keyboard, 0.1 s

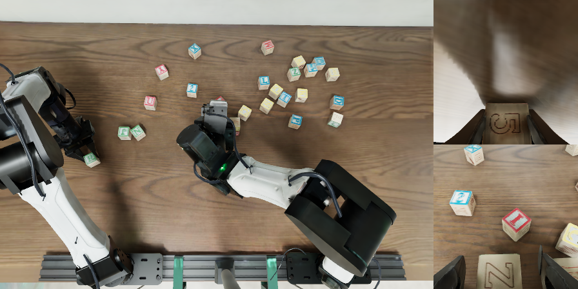R 6 694 313, 1 51 86, 100 1 -2, 53. L -341 770 226, 24 87 -43, 87 0 50, 30. Camera 787, 2 95 32, 100 -2 0

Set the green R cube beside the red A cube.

R> a2 r7 s3 i1 L> x15
